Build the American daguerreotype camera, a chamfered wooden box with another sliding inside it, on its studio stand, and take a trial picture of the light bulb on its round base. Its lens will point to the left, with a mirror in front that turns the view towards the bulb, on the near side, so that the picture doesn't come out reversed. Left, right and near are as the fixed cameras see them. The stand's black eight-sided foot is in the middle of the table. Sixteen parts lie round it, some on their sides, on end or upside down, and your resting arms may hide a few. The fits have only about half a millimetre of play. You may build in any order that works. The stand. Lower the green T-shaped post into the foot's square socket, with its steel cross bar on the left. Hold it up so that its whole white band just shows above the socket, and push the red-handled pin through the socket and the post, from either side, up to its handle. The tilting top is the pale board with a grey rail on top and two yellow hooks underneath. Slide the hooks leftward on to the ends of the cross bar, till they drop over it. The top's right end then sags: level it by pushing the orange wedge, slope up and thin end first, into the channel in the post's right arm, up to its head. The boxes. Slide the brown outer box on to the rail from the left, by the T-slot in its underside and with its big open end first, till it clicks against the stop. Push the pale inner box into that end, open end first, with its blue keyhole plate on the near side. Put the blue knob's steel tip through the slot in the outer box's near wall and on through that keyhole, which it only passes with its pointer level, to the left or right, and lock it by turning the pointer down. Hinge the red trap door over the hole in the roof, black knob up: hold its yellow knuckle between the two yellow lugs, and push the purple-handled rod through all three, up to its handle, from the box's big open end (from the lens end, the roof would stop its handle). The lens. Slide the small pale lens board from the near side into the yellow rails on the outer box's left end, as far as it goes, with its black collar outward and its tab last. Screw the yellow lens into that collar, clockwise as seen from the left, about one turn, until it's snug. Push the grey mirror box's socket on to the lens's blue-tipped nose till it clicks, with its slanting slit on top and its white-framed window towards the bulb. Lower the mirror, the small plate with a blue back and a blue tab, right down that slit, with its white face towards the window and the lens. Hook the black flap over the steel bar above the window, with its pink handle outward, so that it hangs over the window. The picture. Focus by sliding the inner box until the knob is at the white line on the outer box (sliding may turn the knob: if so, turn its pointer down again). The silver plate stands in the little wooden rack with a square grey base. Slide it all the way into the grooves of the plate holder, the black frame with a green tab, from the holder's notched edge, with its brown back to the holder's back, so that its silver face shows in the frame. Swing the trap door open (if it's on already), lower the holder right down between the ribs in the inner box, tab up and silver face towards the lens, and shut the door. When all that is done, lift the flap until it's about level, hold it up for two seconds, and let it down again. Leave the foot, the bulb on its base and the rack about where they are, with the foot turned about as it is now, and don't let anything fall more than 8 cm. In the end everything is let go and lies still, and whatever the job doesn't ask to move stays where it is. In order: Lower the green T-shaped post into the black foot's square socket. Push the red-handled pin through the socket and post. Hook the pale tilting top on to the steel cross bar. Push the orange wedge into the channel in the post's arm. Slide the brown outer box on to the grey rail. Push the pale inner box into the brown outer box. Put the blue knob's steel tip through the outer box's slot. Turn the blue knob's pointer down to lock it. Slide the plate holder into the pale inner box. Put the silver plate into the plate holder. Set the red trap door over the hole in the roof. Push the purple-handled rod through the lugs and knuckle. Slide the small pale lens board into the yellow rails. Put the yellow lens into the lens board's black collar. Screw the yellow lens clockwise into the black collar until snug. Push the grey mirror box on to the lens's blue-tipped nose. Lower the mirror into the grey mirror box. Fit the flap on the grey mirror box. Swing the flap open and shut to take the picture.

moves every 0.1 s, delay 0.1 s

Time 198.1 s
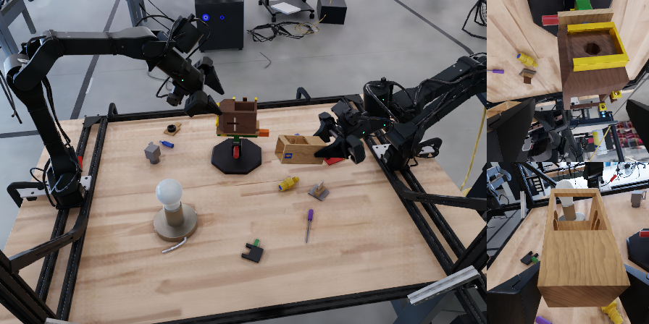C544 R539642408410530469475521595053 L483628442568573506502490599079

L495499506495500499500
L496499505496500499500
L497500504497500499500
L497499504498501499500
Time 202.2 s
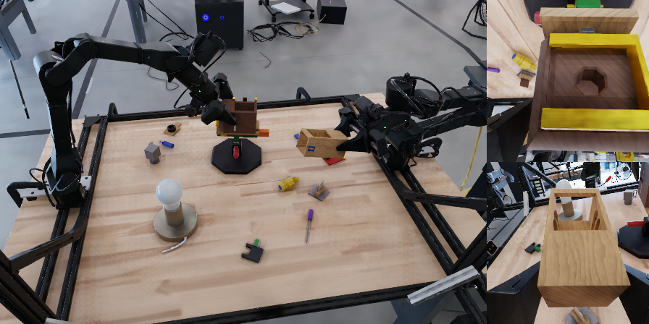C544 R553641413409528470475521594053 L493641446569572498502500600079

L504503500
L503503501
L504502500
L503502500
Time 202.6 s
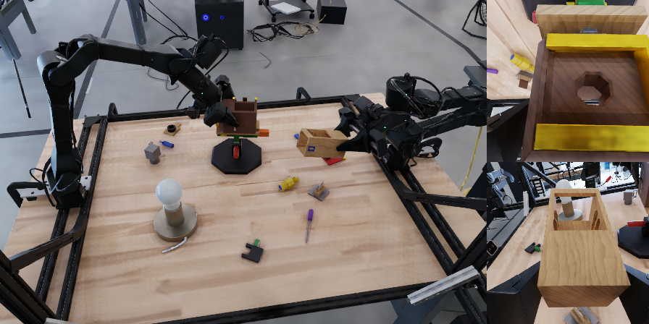C544 R553641413409528470475521594053 L494643446569572499502500600079

L502502500500500500460
L502502500500500500460
L502501500500499500460
L501501500500500500460
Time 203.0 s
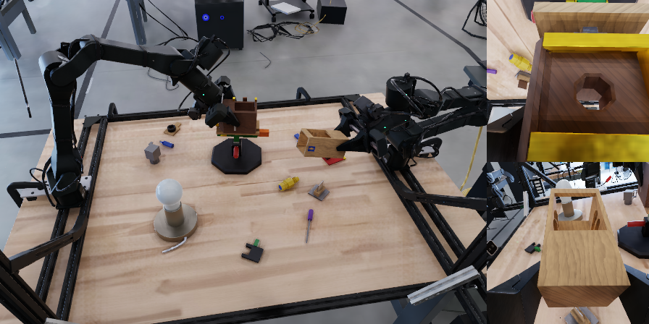C544 R553641413409528470475521594053 L495643446569572499502500600066

L501501501500500500460
L501500501500500500460
hold
hold
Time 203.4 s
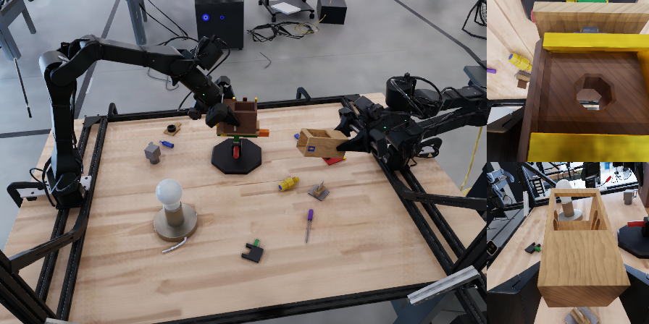C544 R553641413409528470475521594053 L495643446569572499502500600066

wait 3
R497500505502501498490
R494501510503502497490
R492500513503503498490
R495500508
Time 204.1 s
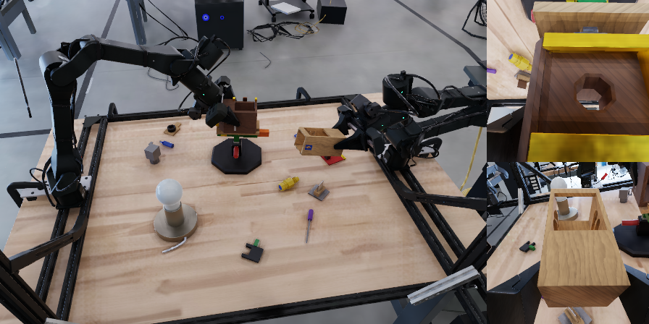C544 R552641416409531472477520595053 L495643446569572499502500600066

R495500508502502499490
R493501510502502498490
R492501513502503497490
R492499513503503498490
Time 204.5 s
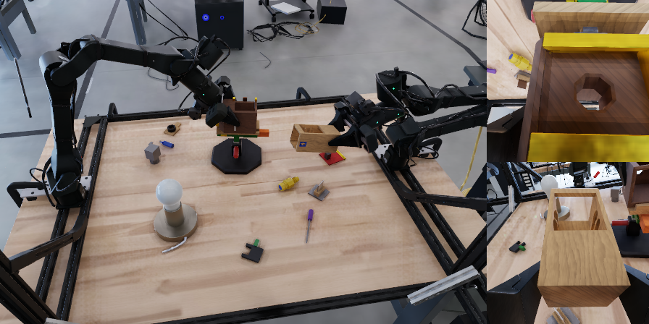C544 R549641419409534476481518597053 L495643446569572499502500600066

R493499513503503498490
R492499513503503498490
R492499513503502498490
R495500509
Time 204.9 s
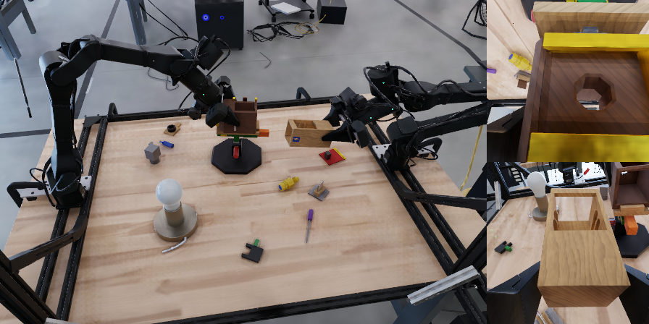C544 R546641425410538481485515598053 L495643446569572499502500600066

R495500509502502498490
R493500510502502498490
R492499513503503498490
R492500514503503498490
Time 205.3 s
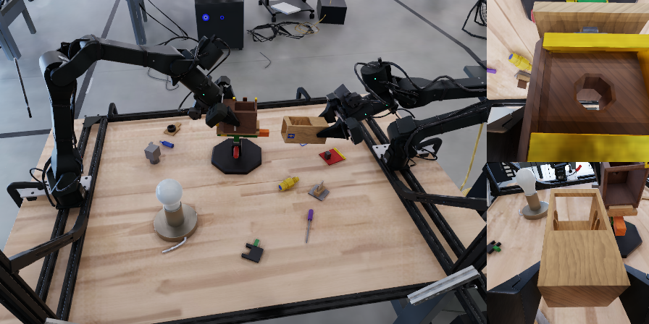C544 R544642429410541485489512599053 L495643446569572499502500600066

R493500513502503497490
R493501514502503497490
R492500513503503498490
R494500510503502499490
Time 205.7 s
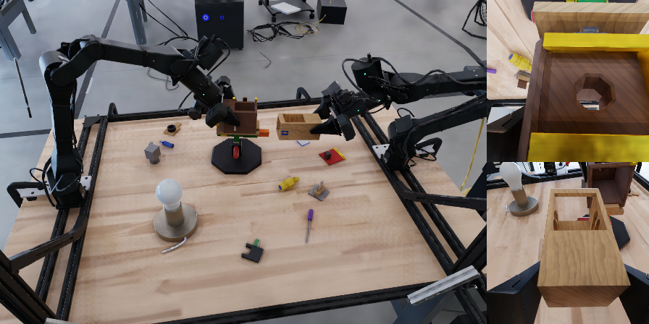C544 R541643435412546490493509599053 L495643446569572499502500600066

R493500510502502498490
R493500511502503498490
R492500512502503498490
R492500510502502498490
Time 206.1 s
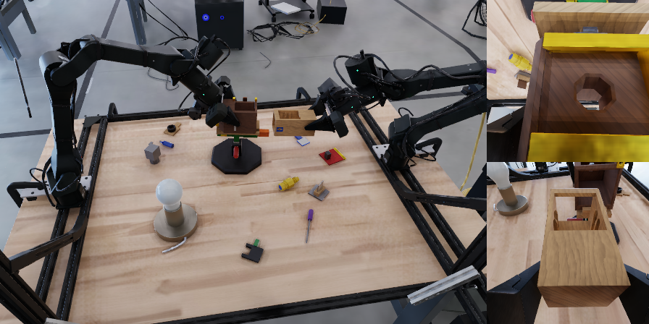C544 R538643438413548493496507600053 L495643446569572499502500600066

R493500509502502498490
R494500508
R495500508502502499490
R495500508
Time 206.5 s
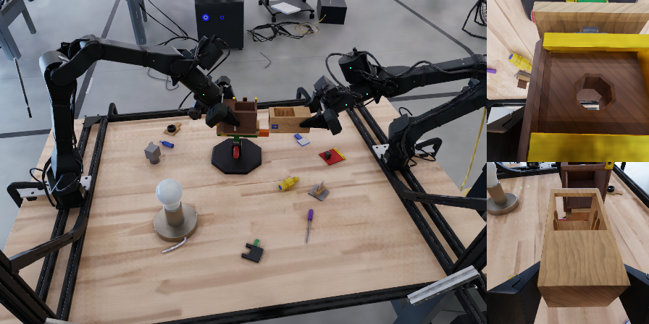C544 R535643442414550497499504600053 L495643446569572499502500600066

R496500506501501499490
R496500504
R495500501501501499490
R495500501
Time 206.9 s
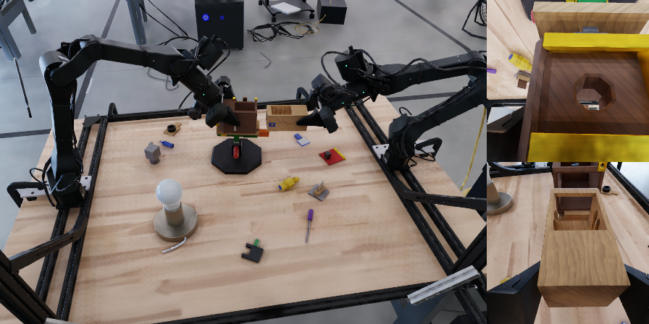C544 R534643443414552498500503600053 L495643446569572499502500600066

R495500502
R495500503
R495499502
R496500502
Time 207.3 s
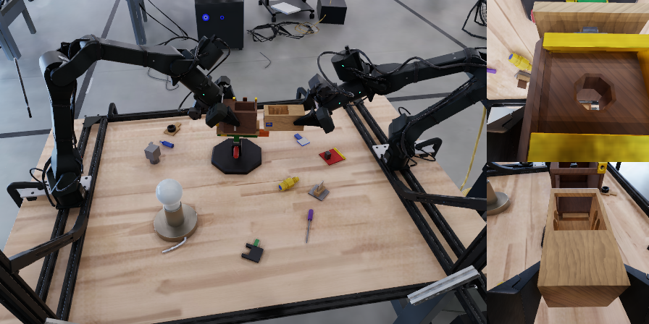C544 R532643444415552500501502600053 L495643446569572499502500600066

R495500501
R495500501
R495499501
R495499501
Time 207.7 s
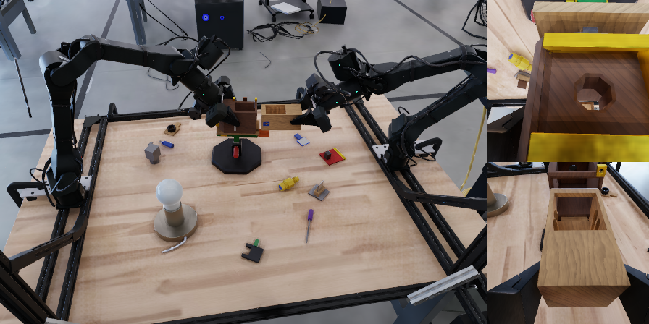C544 R530643445415552500501502600053 L495643446569572499502500600066

R495500501
R496499501
R498500500
hold
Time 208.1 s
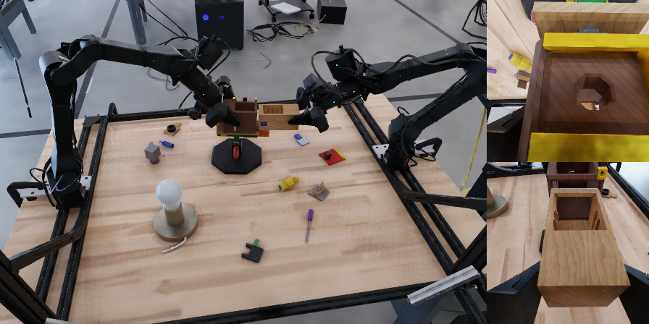C544 R528643445415552500501502600053 L495643446569572499502500600066

hold
hold
hold
R500499501
R500499500500501501490
R499498501
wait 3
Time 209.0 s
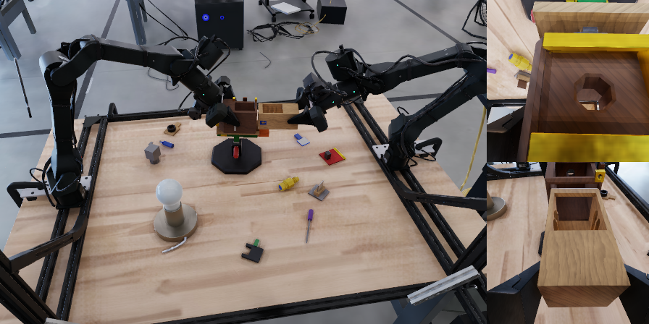C544 R528642445414551501502502600053 L495643446569572499502500600066

R499500500
R497499500
R496499500
R495499500
R496500500
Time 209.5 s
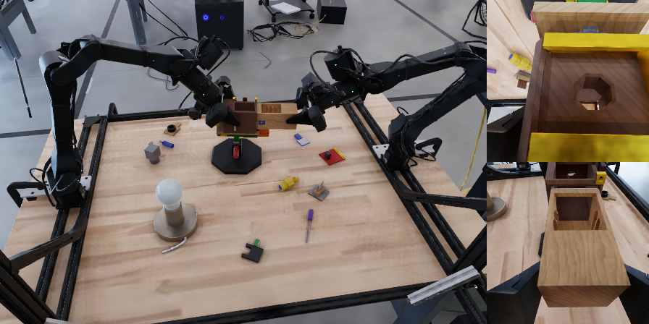C544 R527642445414551500501502600053 L495643446569572499502500600066

R497500500
R496500500
R497500500
R498499500
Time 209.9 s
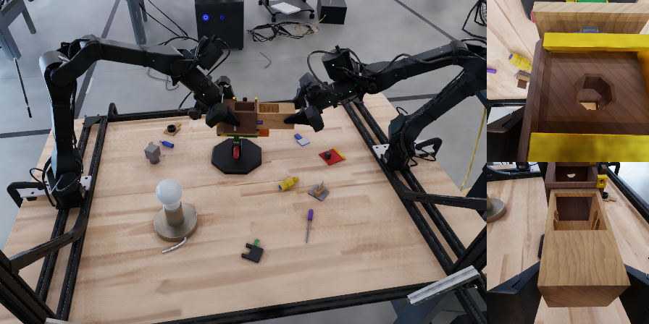C544 R525642445414551501502502600053 L495643446569572499502500600066

R499500501
hold
hold
hold
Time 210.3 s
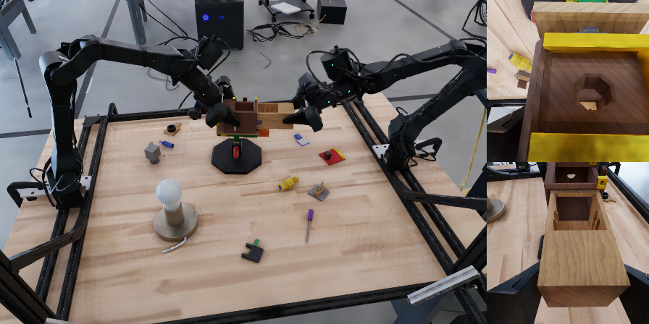C544 R525642445414551501502502600053 L495643446569572499502500600066

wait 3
R497500499500500501490
R494500500
R490500500
R487499501
R489499500
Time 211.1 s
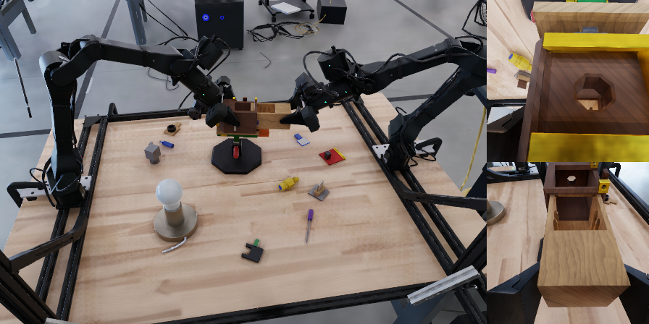C544 R521642445414551501502501600053 L495643446569572499502500600066

R490499500
R490499500
R490499500
R493499500
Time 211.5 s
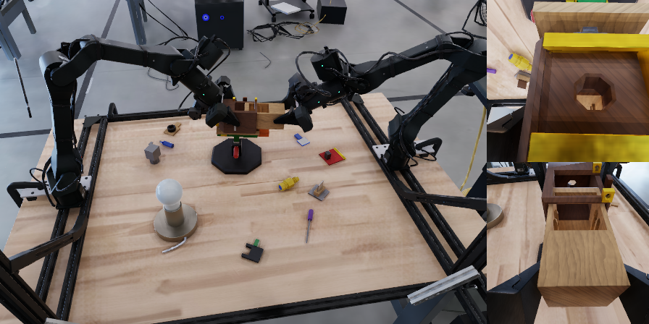C544 R518642445414551501502501600053 L495643446569572499502500600066

R494499501
R493499500
R493500500
R493499500
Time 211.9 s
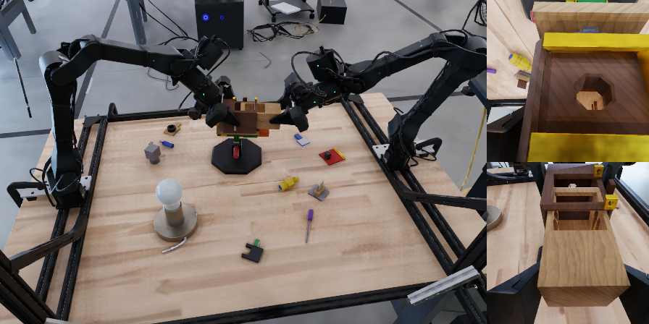C544 R515642445414551501502501600053 L495643446569572499502500600066

R494499500
R496499500
R496499500
R495499500
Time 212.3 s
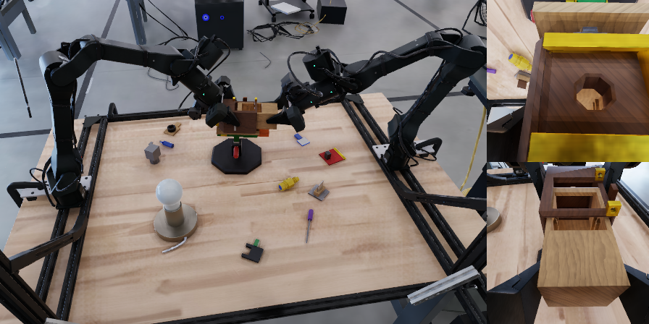C544 R513642445414551501502501600053 L495643446569572499502500600066

R495499500
R495500500
R495499501
R495500500
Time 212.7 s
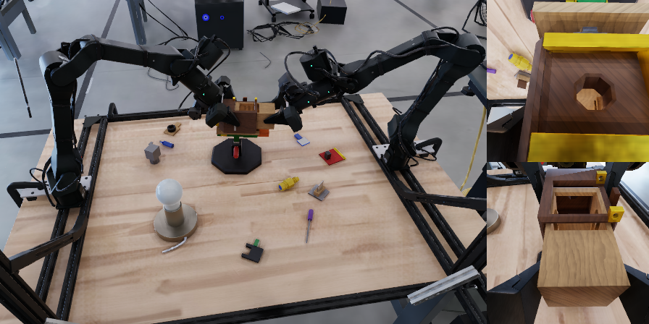C544 R511642445414551501502501600053 L495643446569572499502500600066

R495499500
R495499500
R495499500
R496499500
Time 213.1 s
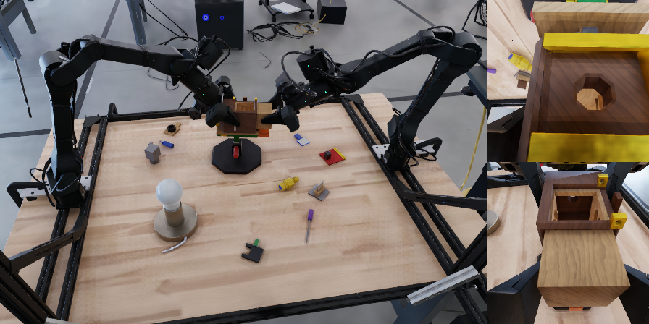C544 R509642445414551501502501600053 L495643446569572499502500600066

R498500501
hold
hold
hold
R499499500500500501520 L500500500501500500515
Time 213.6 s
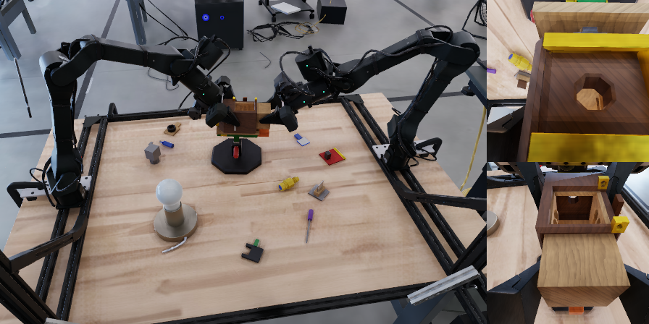C544 R509642445414551501502501600053 L495643446569572499502500600066

R500500500500500501520 L500500500501500500515
R500500500500500501518 L501501499500500500513
hold
hold
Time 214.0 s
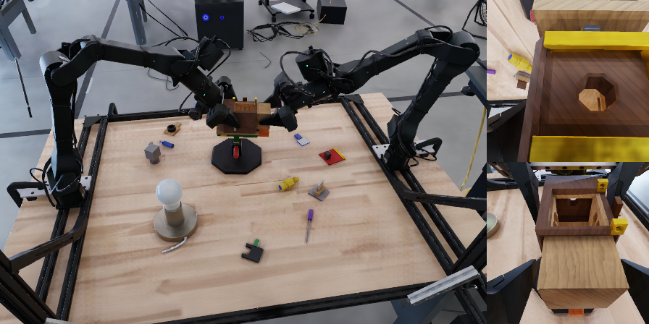C544 R508642445413550501502501600072 L495644446569572499502500600079

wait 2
R502500500 L499499501
R503499500 L498497500
R507497500 L494494500
R511495500 L492491500
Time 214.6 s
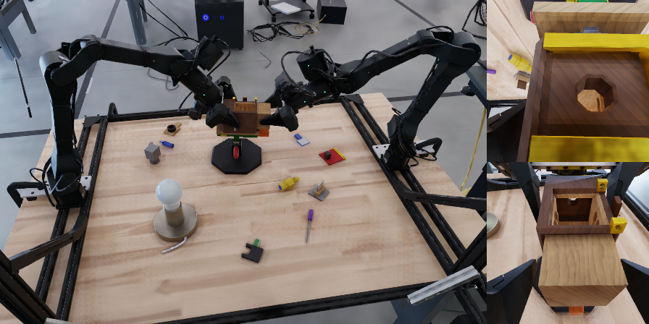C544 R510641445413549501502501600072 L494643446569572499502500600079

R512494500 L491491500
R513494499 L490490500
R512494499 L490489500
R512494500 L490490500
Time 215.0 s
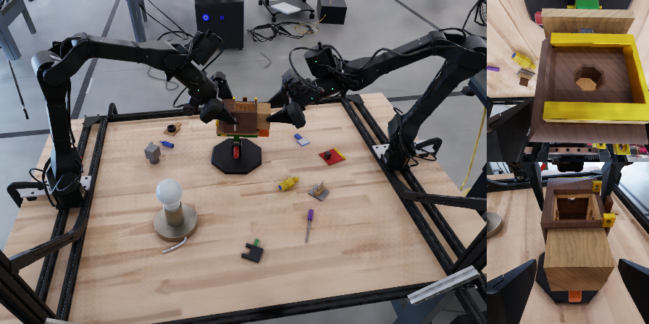C544 R514639445413549501502502600072 L491639446569572499501500600079

R511495500 L491492500
R510496499 L493491499
R506497500 L495495500
R504499500 L495494500
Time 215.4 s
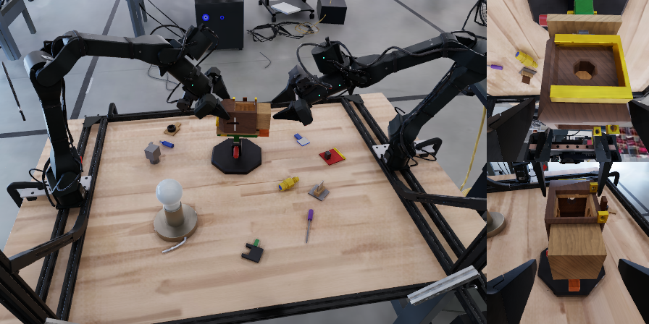C544 R518637445413549501502502600072 L488636446569572499501500600079

R503499499 L495494500
R503498499 L494494500
R503499500 L495494500
R502499500 L496494500
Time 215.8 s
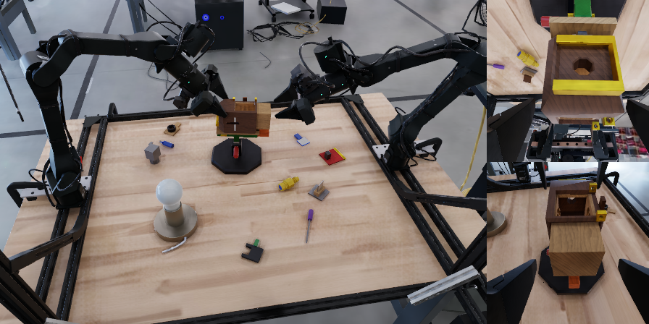C544 R519636445413549501502502600072 L486634446569572499501500600079

R502499500 L497495500
R502499500 L496495501
R502499500 L496496500
L496496500
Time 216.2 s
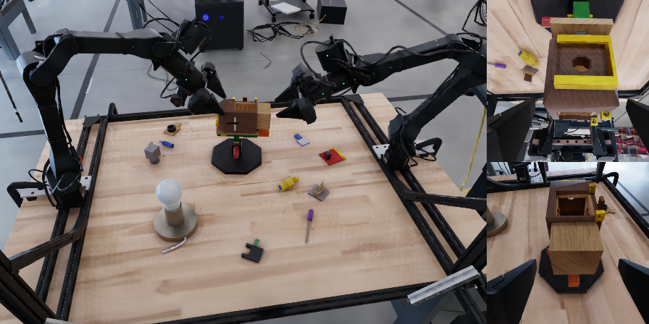C544 R520635445413549501502502600072 L484632446569572499501500600079

R502500499 L496496500
R502500500 L497497500
L498496500
L497495500
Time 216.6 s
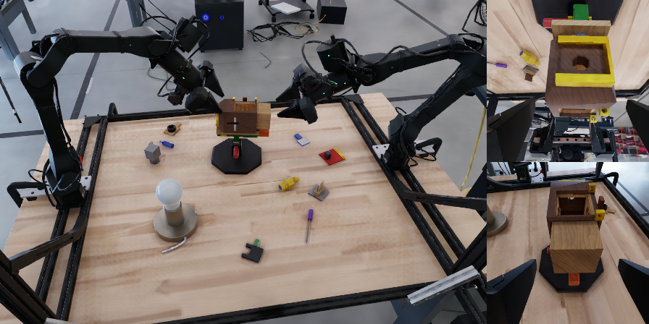C544 R520635445413549501502502600072 L483631446569572499501500600079

L496496500
L497496500
L497496501
L498496500
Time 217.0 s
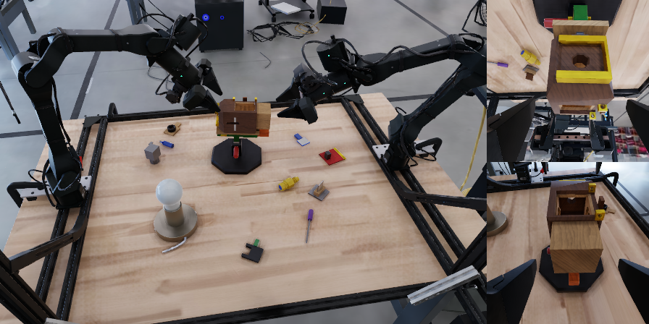C544 R521635445413549501502502600072 L482630446569572499501500600079

L499498500
hold
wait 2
L496501501501501503500
L493503502502502505500
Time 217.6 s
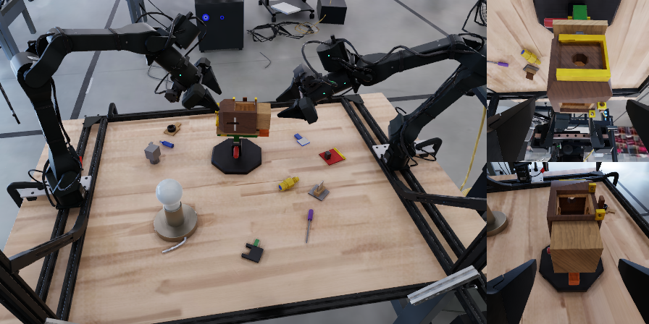C544 R521635445413549501502502600072 L481629446569572499502500600079

L485509504503504511500
L479512506504506514500
L475515507505507516500
L475518506504506517500
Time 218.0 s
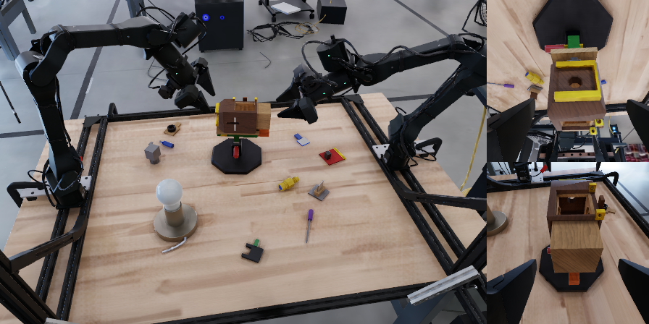C544 R521635445413549501502502600072 L475633447557582498509497600079

L475521507504506518460
L475521508505506517460
L475522507505507517467
L475523508505507517487
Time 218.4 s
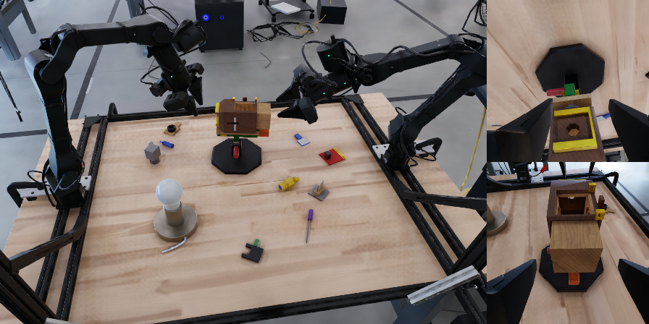C544 R521635445413549501502502600072 L463641450534594499521493598039

L475524508504506518500
L475525509504506517500
L475526507504506517500
L474527507505507517500
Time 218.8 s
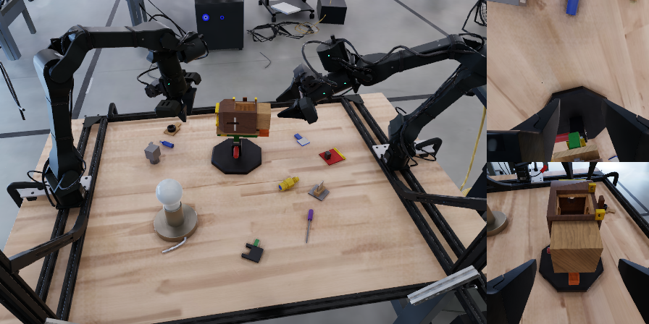C544 R521635445413549501502502600072 L454650453512599502531494595035

L475529507505507517500
L477526507504506516500
L484518505502504511500
L488515503502503508500
